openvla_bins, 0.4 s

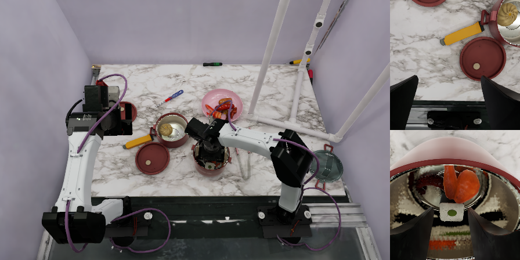R 62 123 985, 5 29 96, 99 11 -8, 49. L -275 -3 856, -3 -9 100, 100 -2 3, 86. Camera 972, 1 -49 -87

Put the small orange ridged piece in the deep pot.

128 128 129 128 128 128 141 128 128 128 128 128 128 255
